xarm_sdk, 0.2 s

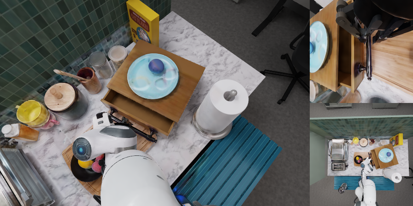R 443 -138 78, 13 -41 -90, -25 87 -43, 28. Camera 207 -92 938, 26 -24 -94, -71 -70 -1
arm.set_servo_cartesian([443.4, -138.1, 78.4, -154.5, 0.4, -163.5])
arm.set_gripper_position(284)

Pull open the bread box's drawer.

arm.set_servo_cartesian([431.6, -100.7, 78.4, -155.3, 0.2, -163.5])
arm.set_gripper_position(0)
